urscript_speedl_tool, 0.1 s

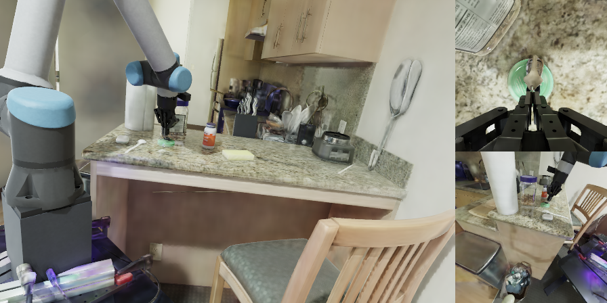R -207 282 1088, -1 97 24, 78 16 -60, 3. Camera 346, 4 29 96, 99 -15 0

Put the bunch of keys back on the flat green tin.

speedl(in_tool([-0.012, 0.009, 0.016, 0.00, 0.00, 0.00]), a=5)
rq_move(255)
